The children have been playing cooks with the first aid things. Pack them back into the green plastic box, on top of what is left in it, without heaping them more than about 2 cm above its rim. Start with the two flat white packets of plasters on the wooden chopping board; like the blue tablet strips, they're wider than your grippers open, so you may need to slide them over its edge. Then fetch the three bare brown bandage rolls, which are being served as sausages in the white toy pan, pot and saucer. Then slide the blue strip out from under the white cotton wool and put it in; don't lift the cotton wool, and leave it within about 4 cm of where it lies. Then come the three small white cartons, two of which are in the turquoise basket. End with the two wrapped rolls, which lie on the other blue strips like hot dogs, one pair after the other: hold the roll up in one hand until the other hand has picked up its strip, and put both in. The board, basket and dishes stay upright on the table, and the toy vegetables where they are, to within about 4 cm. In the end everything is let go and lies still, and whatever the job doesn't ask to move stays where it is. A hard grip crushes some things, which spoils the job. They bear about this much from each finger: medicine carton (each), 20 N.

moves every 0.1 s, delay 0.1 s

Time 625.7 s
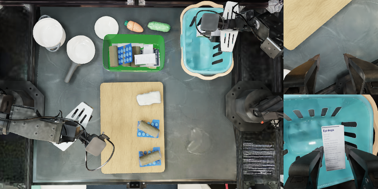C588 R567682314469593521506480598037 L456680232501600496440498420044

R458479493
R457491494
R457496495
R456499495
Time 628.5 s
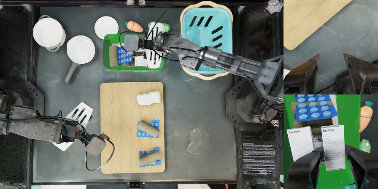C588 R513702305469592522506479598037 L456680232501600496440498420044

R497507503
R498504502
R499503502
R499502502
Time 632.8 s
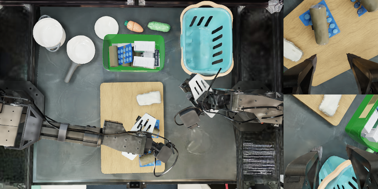C588 R547683258457589514440460569044 L507690222497600498446497416056

R522504468503488497500 L531496495
R517505477503491497500 L523494496500498498500
R515505481502492497500 L514492499
R513505484502493497500 L507491500
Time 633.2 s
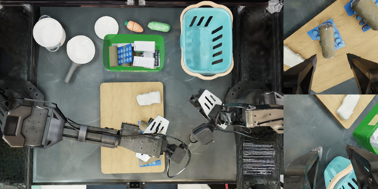C588 R553683249455589512432458560044 L514692221497600498447497415056

R511506485502494497500 L504491501
R509506486502495497500 L503491501
R508506489502496497500 L502490501
R507506491502496497500 L502490501
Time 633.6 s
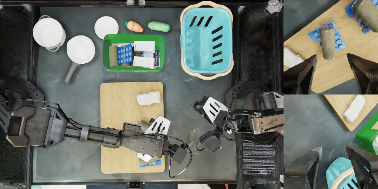C588 R556683244455589511429457556044 L515692220497600498447497415056

R507506492501497497500 L502491501
R507505492501497498500 L502492501
R507505491501497498500 L501492501
R505506493502497497500 L501493500
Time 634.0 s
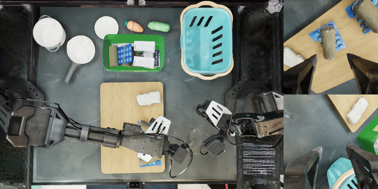C588 R558683242454588510427457554044 L515691221498600498448497415056

R503506496501498497500 L500494500
R502506498501499497500 L500497499
R501506499
R501506499
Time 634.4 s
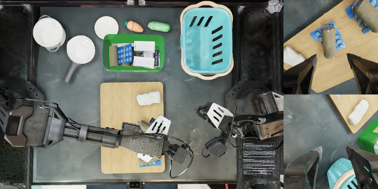C588 R559683241455589509427457553044 L515690221499600498448497415056

R501506499
R501505499
R501503499
hold
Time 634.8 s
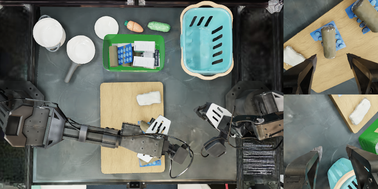C588 R559684241456589510426458552044 L515690221499600498448497415056

hold
hold
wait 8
L499512503500499500500
L498523506
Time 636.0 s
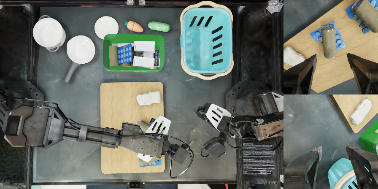C588 R559684241457590510425458552044 L516690221500600498448498415056

L497522505500498501500
L496523505
L496524503
L496524502
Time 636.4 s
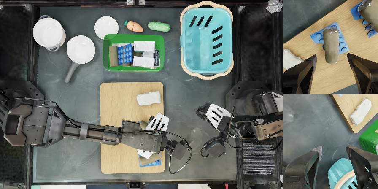C588 R559684241457590510425458552044 L515697222500600497449498414056

L496521502
L496520501
L496519501
L496519501
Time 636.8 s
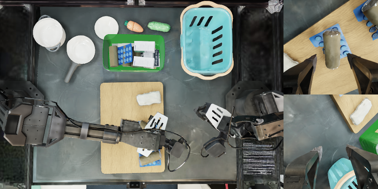C588 R559684241457590510425458552044 L515700222502600497450498414056

L496521501500500503500
L495521501500500503500
L495523502501500504500
L495522501501500504500
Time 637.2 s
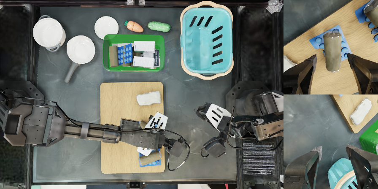C588 R559684241457590510425458552044 L516702222503600497450499414056

L495520501501500504500
L495517501501500504500
L494516501500500504500
L494516501500500504500
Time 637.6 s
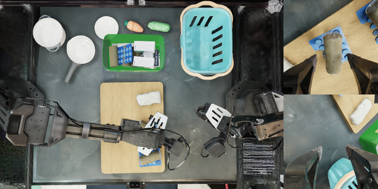C588 R559684241457590510425458552044 L516703222502600497450498413056

L494516502501500504500
L496512501
L497506500
L498503500
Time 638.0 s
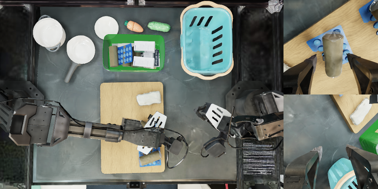C588 R559684241457590510425458552044 L515707223499600497450497413056

hold
hold
hold
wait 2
R500500500500500500487 L500499499500500500463
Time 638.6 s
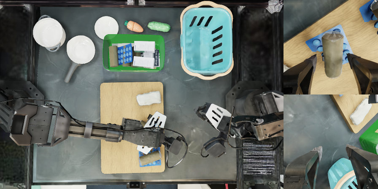C588 R559684241457590510425458552044 L515707223499600498450497413056

R500500500500500500487 L500499499500500500463
R500500500500500500492 L500499499500500500476
L501500500500500499491
L501500500500500499493
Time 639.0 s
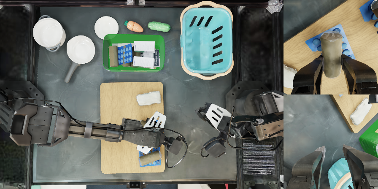C588 R559684241457590510425458552031 L514707223499600498450497413026

L500500500500500500493
L500500500500500500493
L499485502500501500490
L498472503500502500490
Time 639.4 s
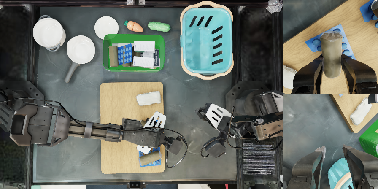C588 R559684241457590510425458552031 L514707223498600498450497413026

L490467512499509500490
L485464521498516498490
L488473520498512498490
L485479523498512499490
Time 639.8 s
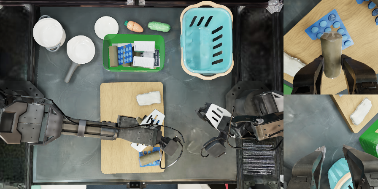C588 R559684241457590510425458552031 L509700228496600498439495421026

L480481525498516500490
L485483518498512500490
R487504496501496500500 L486484519498511500490
R473508491502492500500 L482484520498514500490
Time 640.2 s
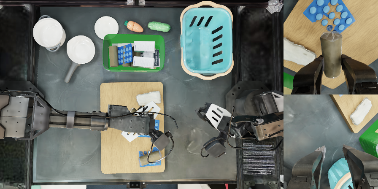C588 R558685240457590510424458550031 L503697235493600497427493432026

R470507491502492500500 L483484518499513500490
R465506490502492501500 L484485519499511500490
R462506489502492501500 L483486519499512500490
R458506488502491502500 L482485520499513500490
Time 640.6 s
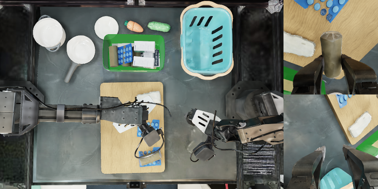C588 R548689236458590508418458540031 L497693242491600496417491446026

R469503492501494502500 L488488515499509500490
R469503493502493502500 L488489515499509500490
R465504491502492501500 L485489516499511501490
R459505489502490501500 L483487519499513501490
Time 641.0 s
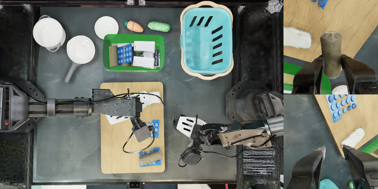C588 R537693232457590506414457529031 L492690247490599496410489457026

R469502493501494502500 L487489515499509500490
R469502492501494502500 L487490515499509500490
R464504491502492501500 L485490516499511501490
R459506489502491501500 L482488520499513501490
